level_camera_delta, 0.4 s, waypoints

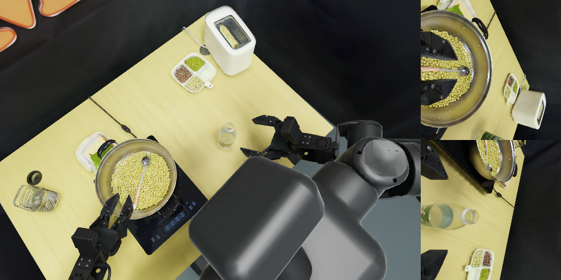R 113 772 256, -78 53 34, 40 0 91, 100. L -262 771 47, 13 51 85, 99 0 -15, 31. Camera 984, 0 96 29, 100 0 0

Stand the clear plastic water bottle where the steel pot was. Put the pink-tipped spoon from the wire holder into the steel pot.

done
